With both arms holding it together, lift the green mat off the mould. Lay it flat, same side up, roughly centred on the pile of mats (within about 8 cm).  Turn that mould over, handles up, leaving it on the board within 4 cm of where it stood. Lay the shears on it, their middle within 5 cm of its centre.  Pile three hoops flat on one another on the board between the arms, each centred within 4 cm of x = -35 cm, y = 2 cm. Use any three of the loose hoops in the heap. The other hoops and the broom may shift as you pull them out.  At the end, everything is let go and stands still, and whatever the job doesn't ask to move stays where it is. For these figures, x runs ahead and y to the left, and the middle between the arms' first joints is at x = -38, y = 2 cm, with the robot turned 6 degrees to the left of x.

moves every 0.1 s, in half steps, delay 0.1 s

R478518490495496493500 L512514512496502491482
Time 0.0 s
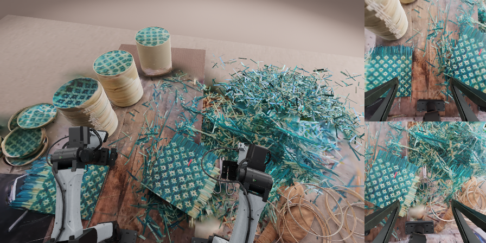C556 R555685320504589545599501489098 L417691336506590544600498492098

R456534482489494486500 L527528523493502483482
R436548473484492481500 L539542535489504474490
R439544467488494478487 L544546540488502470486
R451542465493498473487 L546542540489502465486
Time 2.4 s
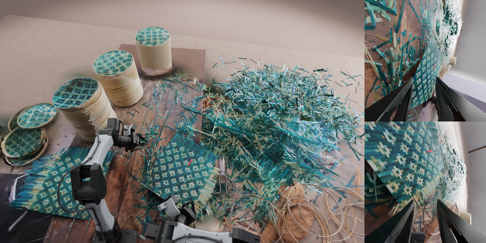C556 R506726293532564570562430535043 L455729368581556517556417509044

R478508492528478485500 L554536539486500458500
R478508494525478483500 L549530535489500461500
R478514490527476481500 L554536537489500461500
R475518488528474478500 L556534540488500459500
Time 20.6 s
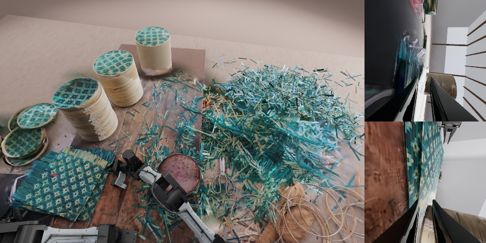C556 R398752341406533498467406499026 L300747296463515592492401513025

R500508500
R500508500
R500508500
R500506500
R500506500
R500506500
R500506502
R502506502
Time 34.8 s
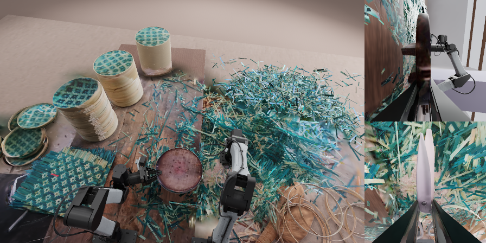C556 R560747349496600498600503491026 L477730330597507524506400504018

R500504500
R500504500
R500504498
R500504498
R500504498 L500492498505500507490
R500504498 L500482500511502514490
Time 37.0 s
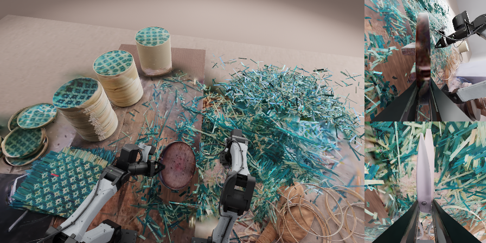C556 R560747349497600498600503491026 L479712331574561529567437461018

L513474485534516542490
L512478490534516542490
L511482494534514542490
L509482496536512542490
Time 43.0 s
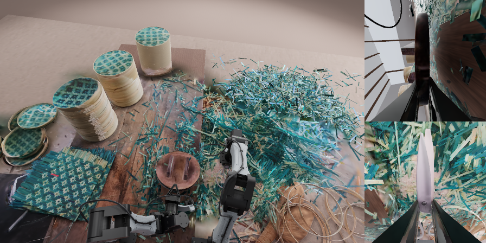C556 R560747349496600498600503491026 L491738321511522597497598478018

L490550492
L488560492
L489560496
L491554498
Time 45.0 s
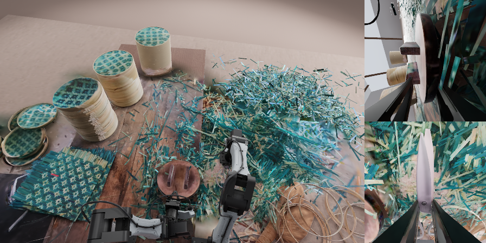C556 R560747349496600498600503491026 L491749313511543590501590457043

L477544464479504520500
L475544464479504520500
L472544471481502520500
L470544479482502522500
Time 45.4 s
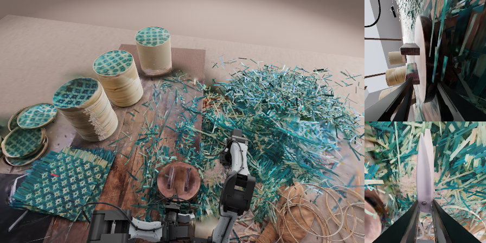C556 R560747349496600498600503491026 L492750309513544589501589455043

L470544483482502522500
L471542485484502523500
L473542485484502523500
L473542487484502523500
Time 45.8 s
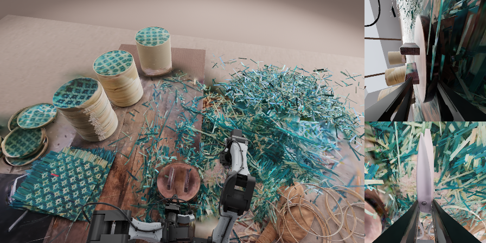C556 R560747349496600498600503491026 L491750309512544589502589455043

L475542486484502521500
L477538488486504521500
L482534489487504519500
L484524493490502514500
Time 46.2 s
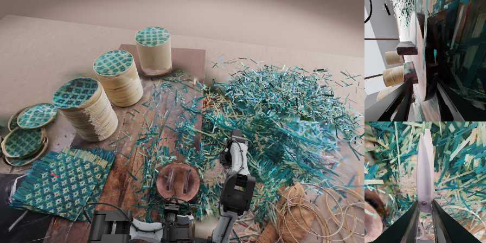C556 R560747349496600498600503491026 L489753308511549587498587451043

L489514496496502509500
L492506500
L496502501
hold
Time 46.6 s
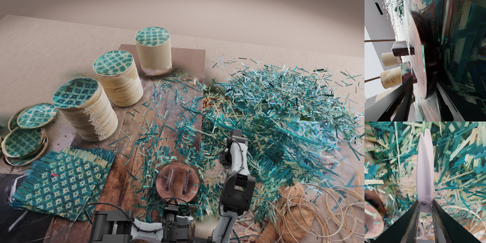C556 R560747349496600498600503491026 L488755307509552585494585448043

hold
L496500503
hold
hold
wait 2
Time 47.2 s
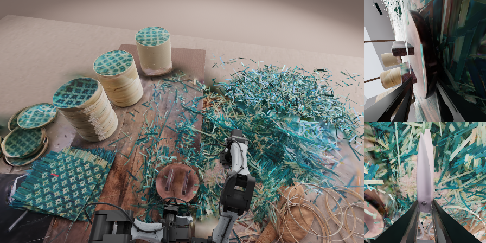C556 R560747349496600498600503491026 L488755307509552585493585448043

hold
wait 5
L500496510492500501500
L501496518482500503500
L503498528472500503508
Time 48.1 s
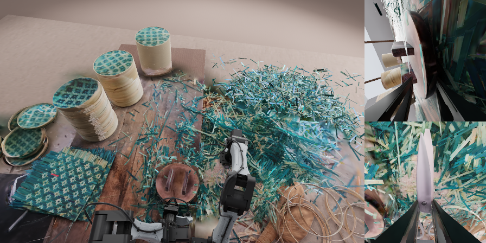C556 R560747349496600498600503491026 L488756307509553584492585448043

L507494535464500501508
L515494536457502500508
L522494532455504498500
L526496530453506499505
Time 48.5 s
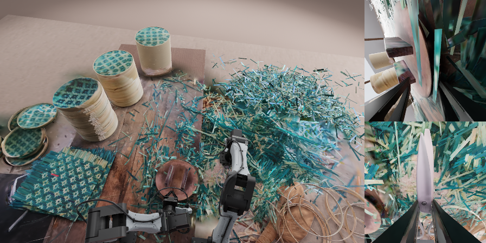C556 R560747349496600498600503491026 L486757314504565576491576436054

L525496526453508499500
L524496518459508498500
L523496512464508495500
L521496492473508495500
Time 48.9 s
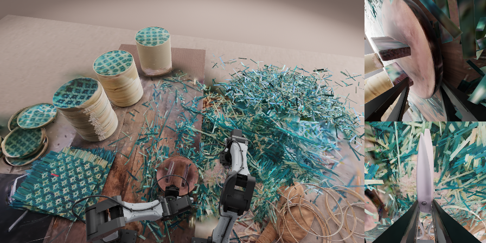C556 R560747349496600498600503491026 L486757319501577563490563423058

L519496480480508494500
L519494470486506492500
L518492468490504492500
L517490470490502492500
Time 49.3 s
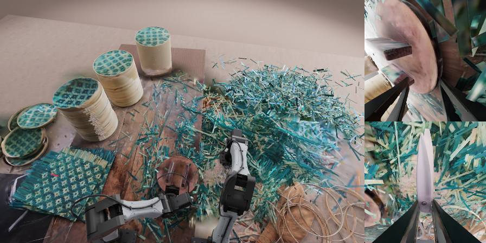C556 R560747349496600498600503491026 L486758318501581558488558419058

L511492470490500492500
L505494473491500494500
L503494471491500494500
L500498469491500496500
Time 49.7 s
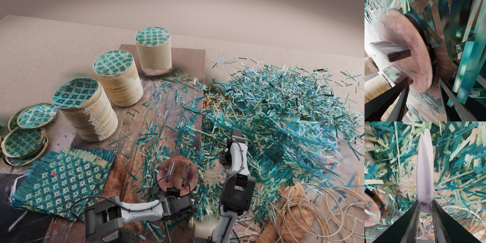C556 R560747349496600498600503491026 L488757316504581559488559420058

L497500474489498496500
L494504479489498498500
L493504483489498498500
L495504485489500498500
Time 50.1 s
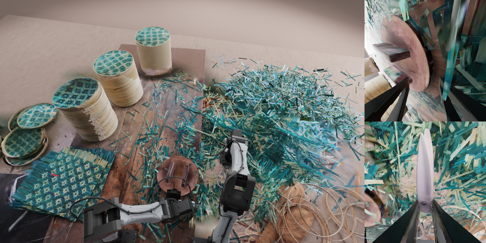C556 R560747349496600498600503491026 L489756314505581559489559420058

L495504485489500498500
L495504485490500500500
L497504484490500500500
L497508486490502500500
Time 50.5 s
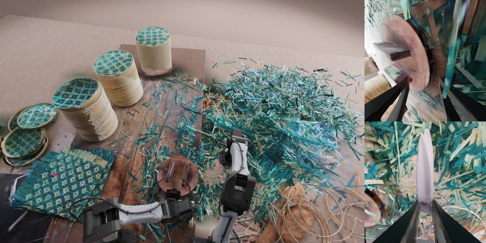C556 R560747349496600498600503491026 L488756313505581558490558419058

L500506490494502499500
L503502493
hold
hold
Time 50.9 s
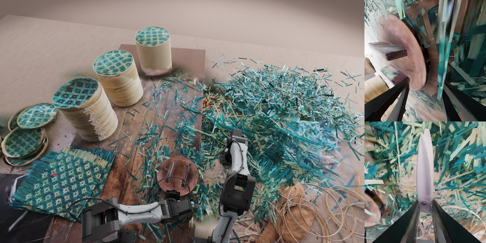C556 R560747349496600498600503491026 L488757312505583555490556418058

hold
hold
R478496502498490500490 L484486501498492498500
R456490504498480500490 L468470502498486498500
R438488506496470501490 L448460504495478497500
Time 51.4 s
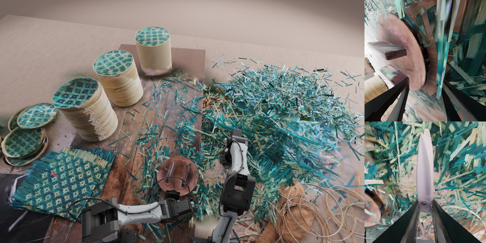C556 R560747349497600498600503492026 L487756312505583555490555417058

R423486504496462501490 L432458509495470495500
R421484503496460501490 L419466513493464497500
R425480502498460500490 L413474512491462498500
R429478499498460500490 L412478511491462498500
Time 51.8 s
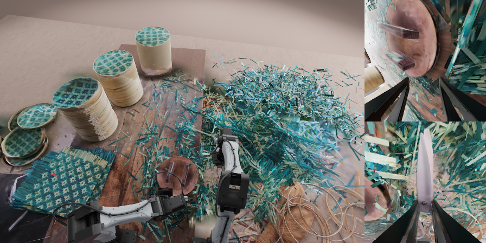C556 R549747350497600495600503509026 L479748313502584554505554416058

R429476499500458500490 L414478510493460495500
R430472497500456500490 L417478512493458493500
R430468495502454502490 L417480512495458493500
R429464493504452501490 L415482512494456491500
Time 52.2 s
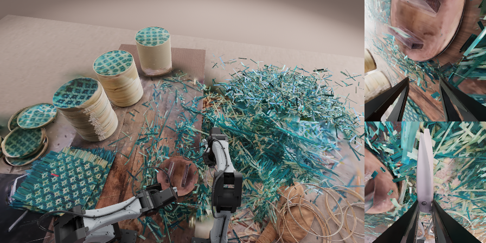C556 R538747349498600492596504529026 L466743315495585552526551418058

R431460491504450501490 L416482510496456491500
R429454491506448501490 L418482509496454489495
R429450491509446502490 L420482509498454488495
R430448495511448502490 L420482509497452486495
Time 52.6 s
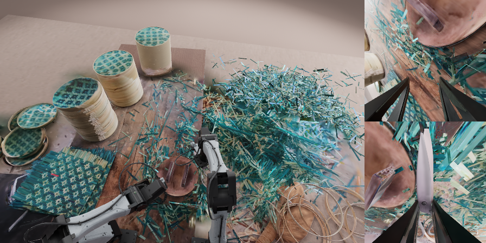C556 R527747347499600490586506551026 L453739317490586550548548427055

R430446497513450504490 L422482509499452486500
R428452497513454504490 L427484510501454485500
R428456495511456502490 L430484509501454484500
R426460494511458502490 L432482509503456483495
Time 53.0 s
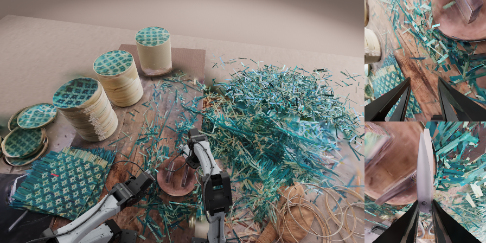C556 R516745346501600492571505570026 L441736319485587548570544443052

R426464494509460502490 L434482508503456483495
R429470489507462503490 L437480510506456480500
R430476487507464503490 L439476512508456480500
R432484484504464501490 L439472514510458480500
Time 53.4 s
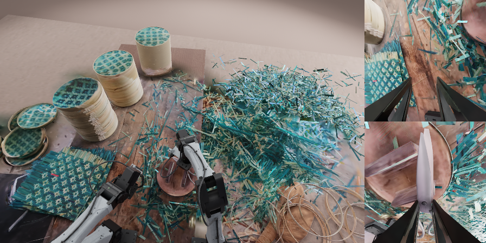C556 R505744344501600494556504583026 L429733320481587546586538465047

R431488480504464501490 L442470515512458479500
R433498482504468501490 L442466517514458479500
R440506483502470502490 L445460521518460478500
R460514491502480502490 L443456523520460478500
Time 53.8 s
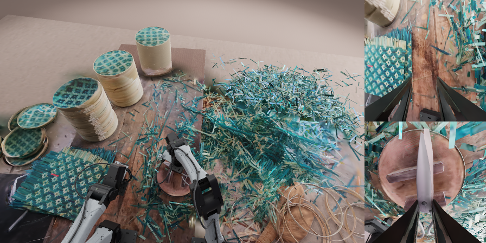C556 R495743341502600495541504591026 L418731320478587544595530489047

R477522498502488502490 L442454525525462479500
R490524500500494500490 L440452526526462479500
R494522499 L438450528529464480500
R494514501 L436446528531464480500
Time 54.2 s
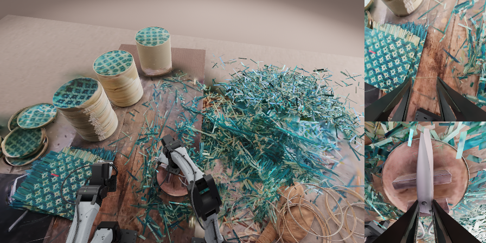C556 R492746340501600496536503593026 L408727320475586545597520515047

R494508499 L435444531533466482500
R496506499500496500518 L432444529535468479500
R495506497500496500518 L432444527537472479500
R495490497500496500518 L457454529530484486500
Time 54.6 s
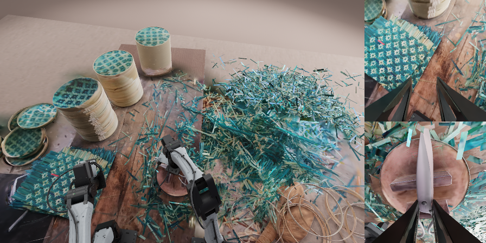C556 R491746340501600496536503593034 L396723320473583549592507539047

R495476497 L481464530521498494500
R497460496500498500495 L498472531514506499500
R495448497500498500494 L497474527513504502500
R495446497 L495474525511504502500
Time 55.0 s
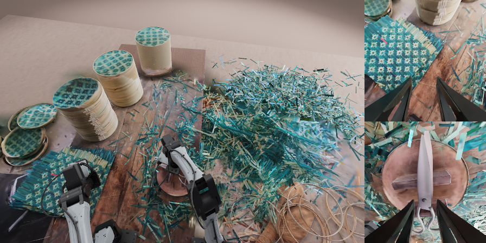C556 R491745341501600496535503593041 L393721321474581553589499545047

R497452494 L492474524511502504500
R498458490 L494478520509502502500
R500462490 L496486513507502503500
R498464490 L497494507
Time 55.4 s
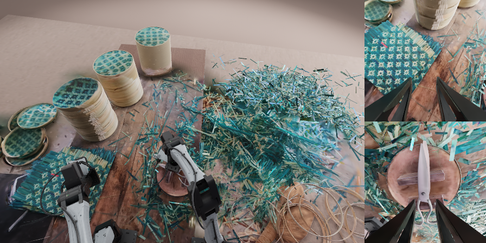C556 R491739341501600496535503593039 L393718323474579556590498544047

R499464492
R497464494
R497468494
R497474494
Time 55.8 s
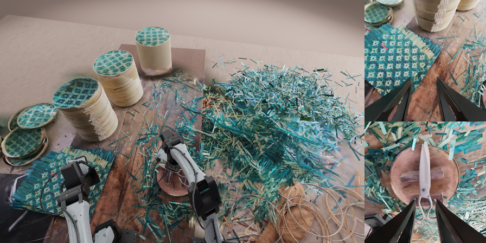C556 R491736341501600496535503593039 L392718324474578557590498544047

R499482494
R497484494
R497484496
R497484496
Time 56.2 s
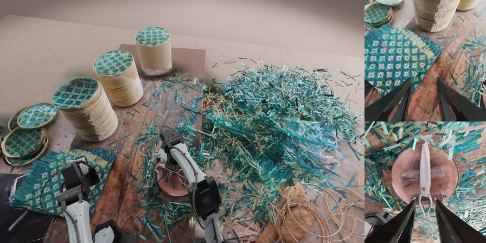C556 R491735340502600495535504593039 L392718324474578557590498543047

R495486497
R498488498
R498490498
R500492500
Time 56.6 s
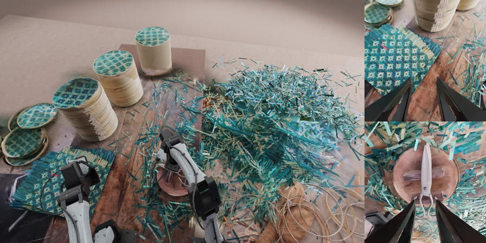C556 R491735340502600495535504594039 L392718324474578557590498543047

R500492500
R500492502
R500494502
R500496502
hold
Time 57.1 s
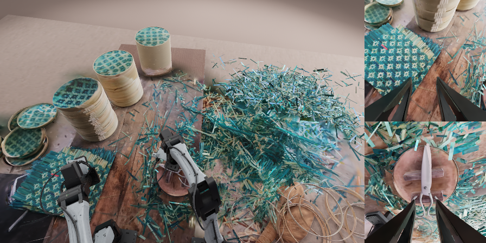C556 R491734340502600496534504594039 L392718324474578557590498543047

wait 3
R505502503500504500500
R516504509500512500500
R534506520500524500500
R557508530500540500500
R584512543502558500500
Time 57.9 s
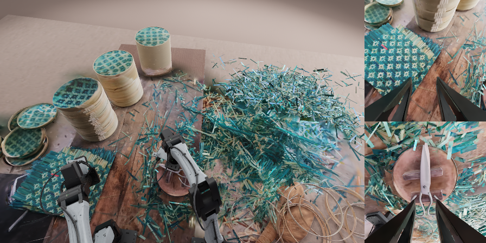C556 R493733341501600496538503592039 L392718324474578557590498543047

R605516549502574500500
R623520550502586500500
R639524547502598500500
R656528540502608500500
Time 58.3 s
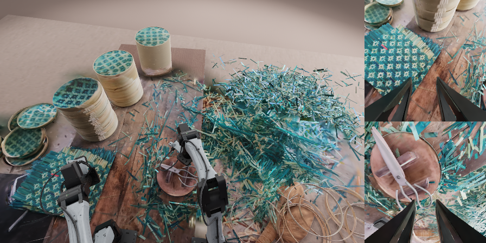C556 R510734349500600497568502573039 L392718324474578557590498543047

R671530531502616500500
R685532520502624500500
R695532508502630500500
R702534490504636499500
